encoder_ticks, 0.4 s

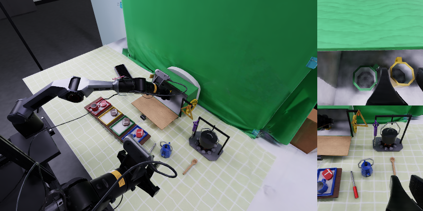R joints 1 42 -28 3 25 -4, 251 -289 218, 83 2 -56, 3 -100 1, 20. L joints -36 153 -141 37 46 -52, 590 -7 80, 75 -1 -66, -1 -100 1, 43. Camera 125 -444 698, 45 48 -75, 74 -68 0
2059,2523,1726,2087,2330,2004,20,1644,3783,446,2471,2571,1456,43

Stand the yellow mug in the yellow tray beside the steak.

2053,2531,1725,2100,2331,1987,20,1645,3794,440,2461,2577,1465,37
